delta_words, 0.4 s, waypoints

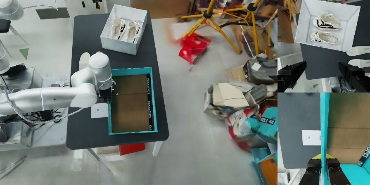R -185 1199 551, 1 99 -13, 100 0 8, 7. L -290 1097 1302, 0 100 5, -8 5 -100, 84. Camera 1392, 0 89 46, 100 0 0

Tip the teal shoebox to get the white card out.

R right 22 down 18 away 1 tipnear 6 tipright 1 close 7 L right 0 tipaway 0 open 1
